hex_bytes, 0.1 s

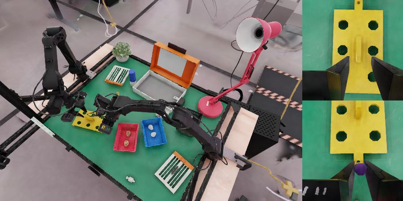R -234 844 429, -45 89 12, 26 0 97, 13. L -366 822 463, 40 91 -10, -25 0 -97, 30. Camera 914, 0 83 55, 100 0 0

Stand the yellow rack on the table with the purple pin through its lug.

80E7FC8217FF84D801FFF8008008008008008009E4
